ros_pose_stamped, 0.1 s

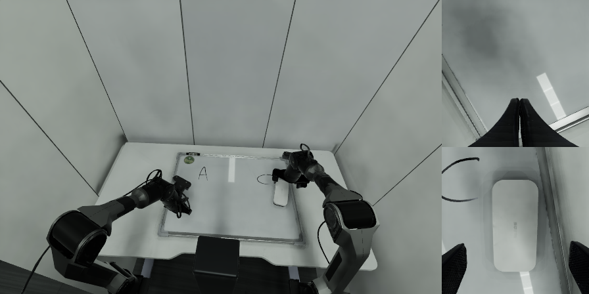R 396 -262 123, 20 -4 -98, -21 -98 -1, 86. L 266 177 99, 19 -9 -98, -44 -90 0, 0. Camera -113 1 894, 67 3 -74, 5 -100 1
right_pose: {position: {x: 0.3958, y: -0.2624, z: 0.1225}, orientation: {x: 0.989, y: -0.105, z: 0.101, w: 0.008}}
right_gripper: {position: 0.0865}
left_pose: {position: {x: 0.2662, y: 0.1765, z: 0.0994}, orientation: {x: 0.968, y: -0.227, z: 0.104, w: 0.025}}
left_gripper: {position: 0.0000}

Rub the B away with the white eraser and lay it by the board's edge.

right_pose: {position: {x: 0.3921, y: -0.2632, z: 0.1223}, orientation: {x: 0.989, y: -0.104, z: 0.101, w: 0.014}}
right_gripper: {position: 0.0881}
left_pose: {position: {x: 0.2603, y: 0.1792, z: 0.0995}, orientation: {x: 0.968, y: -0.228, z: 0.099, w: 0.026}}
